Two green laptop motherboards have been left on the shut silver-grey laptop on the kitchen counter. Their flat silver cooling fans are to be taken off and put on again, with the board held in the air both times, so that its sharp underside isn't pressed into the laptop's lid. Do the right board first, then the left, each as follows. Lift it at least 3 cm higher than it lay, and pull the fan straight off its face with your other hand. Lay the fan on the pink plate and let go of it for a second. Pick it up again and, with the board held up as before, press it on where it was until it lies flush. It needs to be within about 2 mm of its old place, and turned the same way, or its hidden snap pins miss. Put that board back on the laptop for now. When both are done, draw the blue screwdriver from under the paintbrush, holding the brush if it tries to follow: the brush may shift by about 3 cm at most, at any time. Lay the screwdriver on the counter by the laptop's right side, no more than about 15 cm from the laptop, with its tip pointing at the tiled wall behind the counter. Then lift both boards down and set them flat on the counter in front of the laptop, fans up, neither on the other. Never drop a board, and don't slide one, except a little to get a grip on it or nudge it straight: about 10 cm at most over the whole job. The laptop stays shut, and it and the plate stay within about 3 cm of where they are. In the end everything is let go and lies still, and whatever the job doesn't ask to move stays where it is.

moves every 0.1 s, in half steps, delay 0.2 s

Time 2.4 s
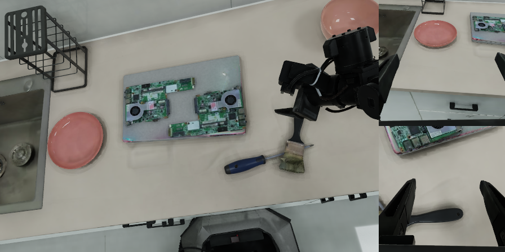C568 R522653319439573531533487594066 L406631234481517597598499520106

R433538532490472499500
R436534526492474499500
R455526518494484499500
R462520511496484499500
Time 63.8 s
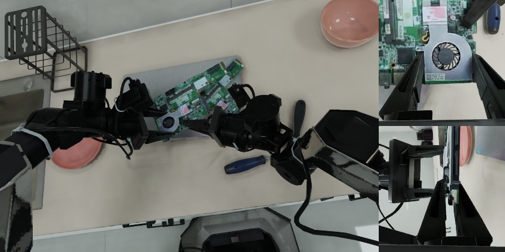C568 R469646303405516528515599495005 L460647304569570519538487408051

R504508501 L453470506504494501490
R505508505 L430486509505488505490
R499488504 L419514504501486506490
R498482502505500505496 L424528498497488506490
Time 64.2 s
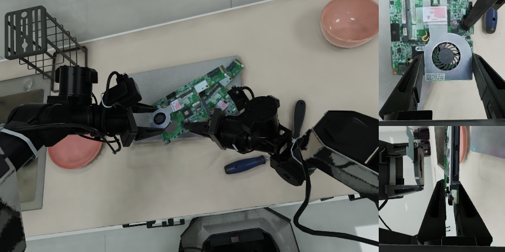C568 R470649302406519527518598492005 L455641305569569522539489409051

R498484502 L424530498497488506490
R498490500 L423528500499488506490
R498496500 L424528498499488506490
L424528498497488506490
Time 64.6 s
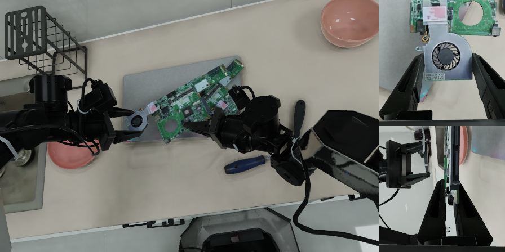C568 R470648303406518528517598494005 L441645305565571527546491412051

L424528498497488506490
L424530498498488504490
L424532496496488503490
L424532496497488506490
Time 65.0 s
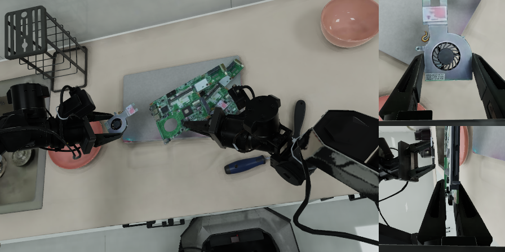C568 R470648303406517528516598494005 L427649305561573532552494415051

L424530498497488506490
L426532496497488506490
L424532498498486504490
L424530496498488504490
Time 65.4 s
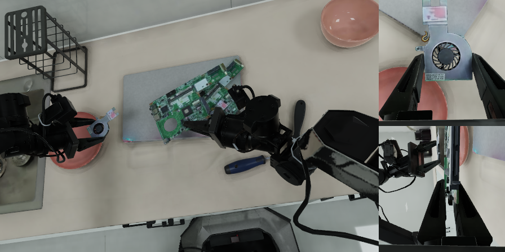C568 R470647303406517528516598494005 L411654305555575536559495419051

L424530496498488504490
L426532498498488504490
L428536499498488504490
L430542499497488506490
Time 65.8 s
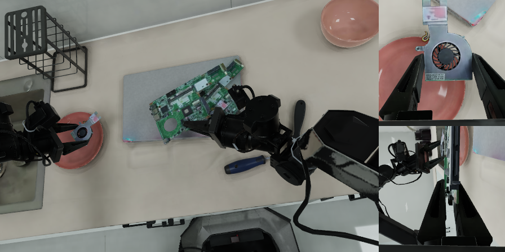C568 R470647303406517528516598494005 L399659305551576540564497423051

L442554497498490504490
L452560498499492504490
L471546494
L485546492
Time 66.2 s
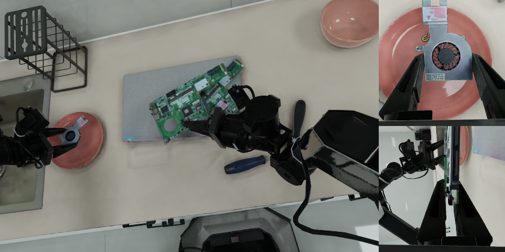C568 R470647303406517528516598494005 L387667306546577544569500428051

L491544495
L491546495
L493536493
L495528493
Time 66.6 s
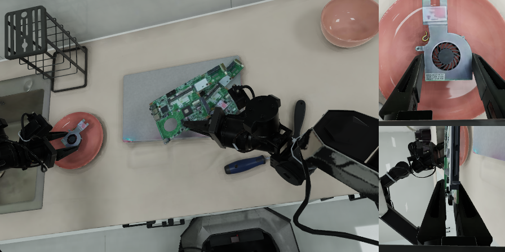C568 R470647303406517528516598494005 L385673306545577545570500428051

L497526496
L497524496
L497518494
L499510494
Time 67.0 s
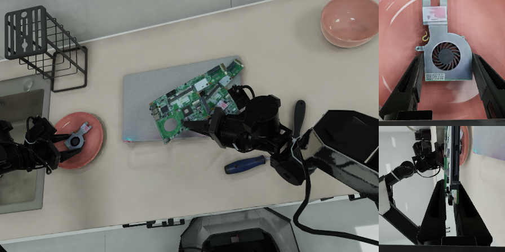C568 R470647303406517528516598494005 L384678306545577544570500429051

L499506496
L499506496
L497506496496498499516
L499506496496498499516
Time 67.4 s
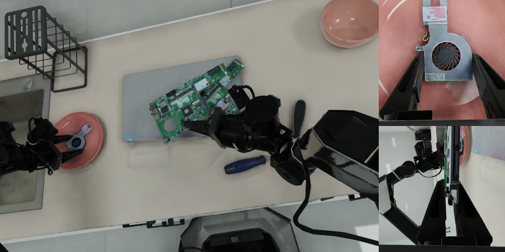C568 R470647303406517528516598494005 L384679305546577544570499429051

L499504496498500500514
L499504496
hold
hold
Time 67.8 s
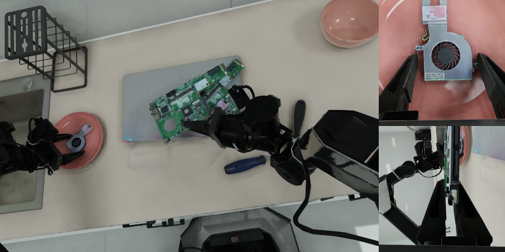C568 R470647303406517528516598494005 L384679305546578544570499429065

hold
L500494498
L498486500
L500482500
L499478504
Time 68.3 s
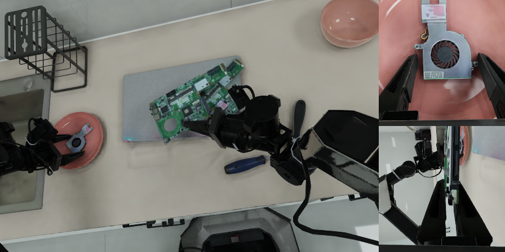C568 R470647303406517528516598494005 L384679304546578542570497429065

L499482506
L499488506
L499494504
L500494502
